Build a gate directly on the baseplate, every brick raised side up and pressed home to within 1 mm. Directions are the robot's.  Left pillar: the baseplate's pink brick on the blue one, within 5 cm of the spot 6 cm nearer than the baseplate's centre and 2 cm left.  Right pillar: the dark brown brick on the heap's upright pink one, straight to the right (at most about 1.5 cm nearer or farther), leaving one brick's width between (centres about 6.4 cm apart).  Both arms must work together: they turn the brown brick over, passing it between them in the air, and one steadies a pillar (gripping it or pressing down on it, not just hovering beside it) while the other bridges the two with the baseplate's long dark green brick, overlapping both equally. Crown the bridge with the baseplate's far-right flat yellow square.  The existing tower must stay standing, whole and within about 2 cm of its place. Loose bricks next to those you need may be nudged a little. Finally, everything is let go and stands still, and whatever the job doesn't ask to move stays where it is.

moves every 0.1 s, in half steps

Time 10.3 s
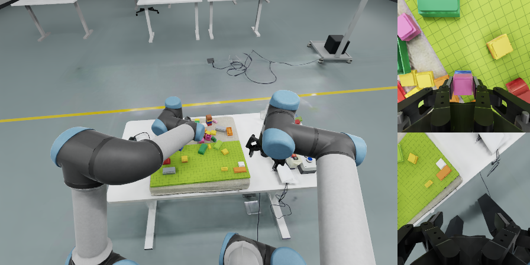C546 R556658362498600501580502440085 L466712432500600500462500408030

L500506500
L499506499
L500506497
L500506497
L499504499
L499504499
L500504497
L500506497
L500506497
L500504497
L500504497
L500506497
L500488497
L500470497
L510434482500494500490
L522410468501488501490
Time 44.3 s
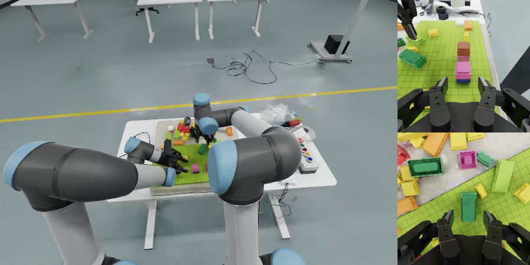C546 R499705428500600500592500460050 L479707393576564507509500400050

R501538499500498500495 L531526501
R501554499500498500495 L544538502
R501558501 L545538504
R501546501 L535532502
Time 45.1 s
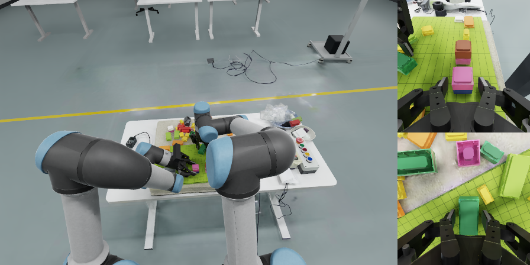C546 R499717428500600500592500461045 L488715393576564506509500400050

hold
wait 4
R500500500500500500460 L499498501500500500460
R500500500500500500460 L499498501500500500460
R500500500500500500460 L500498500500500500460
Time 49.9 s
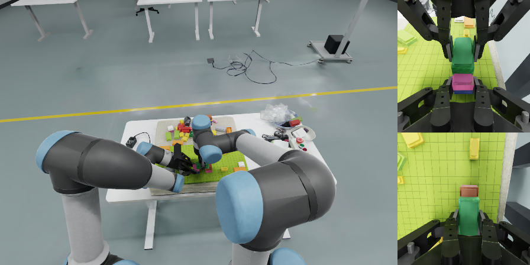C546 R498707394500600500508500400030 L489715393576565506509500400030

R496498501
R497498500
R497498497
R500498497
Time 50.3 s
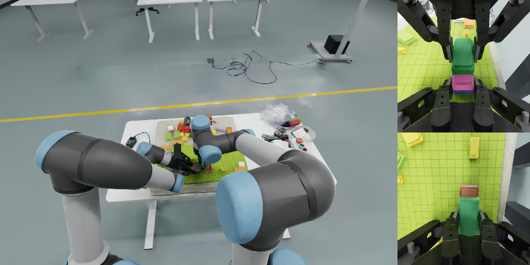C546 R497707394500600501508501400030 L489715393576565506509500400030

R503498494
R504498496
R506498497
R504500499
R504502499
R501502499
R501504499
R500506500
R500506500
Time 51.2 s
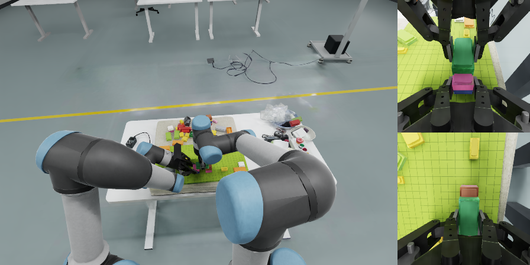C546 R498707394500600501508501400030 L489715393576565506509500400030

R501506499
R501504499
R500504497
R500504497
R501504499
R501504499
R500504497
R500504497
R501504499
R501504499
R501504499
R500504497
R500504497
R501504499497502500520 L501498499501500499520
R501504499497502500520 L501498499500500500520
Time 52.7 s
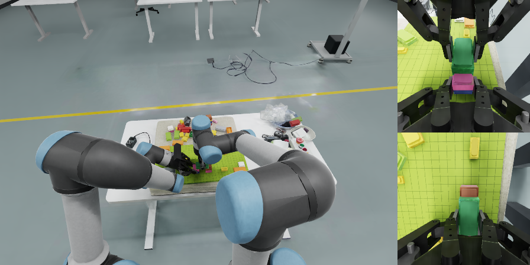C546 R498707394500600501508501400034 L489715393576564507509500400033

R501504499497500500520 L501498499500502500520
R501504499500500500513 L500500500500502500515
hold
hold
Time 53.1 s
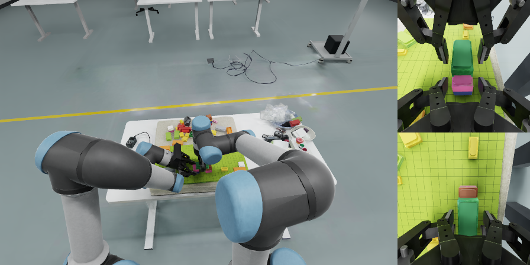C546 R498708393500600500508500400050 L489714393577564506508500400050

L499504501
L499504501
L499504501
L499504501
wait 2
R500480500 L490492498
R500464500 L479484498
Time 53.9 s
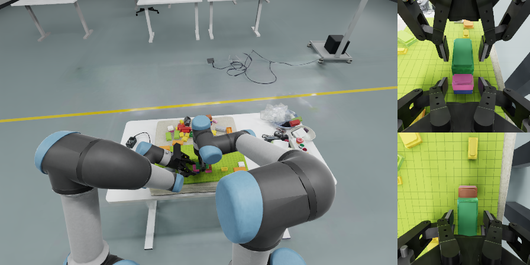C546 R498706393500600500508500400050 L488714393576564506508500400050

R524440525500492500500 L453460495
R547432546500484500500 L434444494
R578450575500472500500 L429436493
R590478585501468501500 L436442494
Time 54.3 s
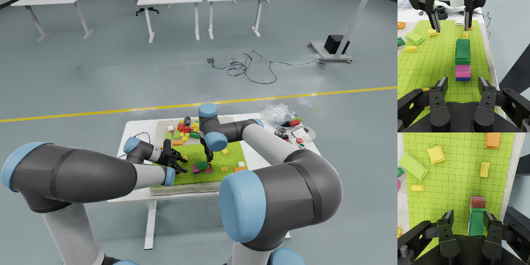C546 R507697402500600500519500402050 L477705392576565506508499400050

R600510593501464501500 L456458495
R600522593501464501500 L470468498
R586534581501468499500 L489484500
R573538571501474499500 L496490501
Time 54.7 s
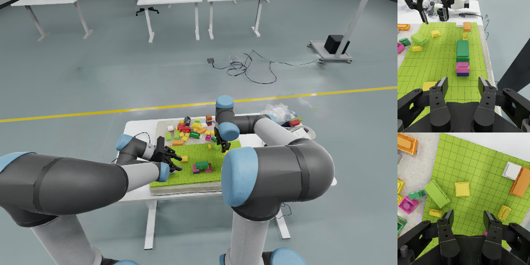C546 R524702418500600500539500408050 L472701392576565506508500400050

R548532548500484500500 L500496500
R535522533500488500500
R515508516
R508502509
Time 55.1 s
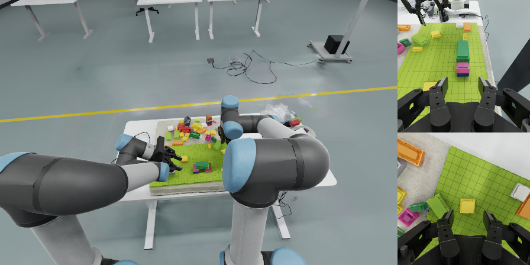C546 R530705423500600500546500411050 L471700392576564506508500400050

R501498504
R501500504
hold
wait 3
R500518500500502500494
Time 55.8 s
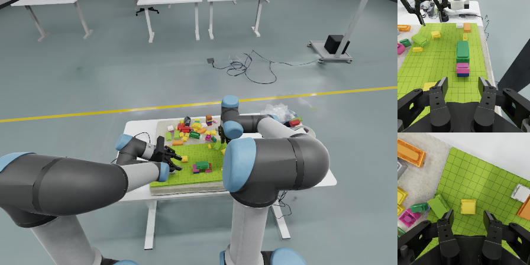C546 R530706423500600500546500411050 L472700392576564506508500400050

R499536499500504500494
R499552499500504500495
R499556499
R500546497
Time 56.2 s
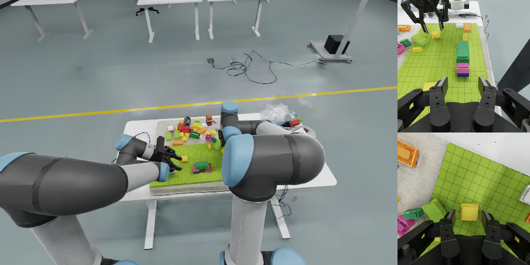C546 R530714424500600501544501410045 L472700392576564506508500400050

R499534496
R499518496
R499510496
R500504494
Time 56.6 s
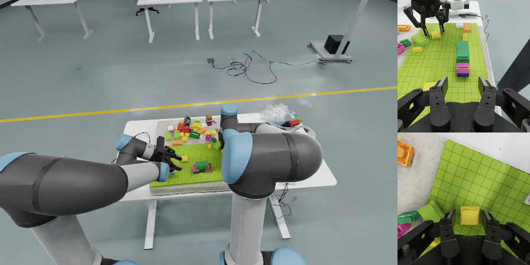C546 R530717423500600500544500410045 L472700392576564506508500400050

R500504494
R499504496
R499502496
R499502496
R499502496
R499502496
R499502496
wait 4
R500498500500500500460
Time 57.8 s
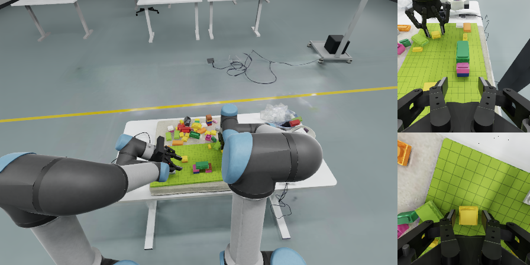C546 R530717423500600500544500410043 L472700392576564506508500400050

R500498500500500500460
R500498500500500500460
R499498501500500500471
R499498501500500500471
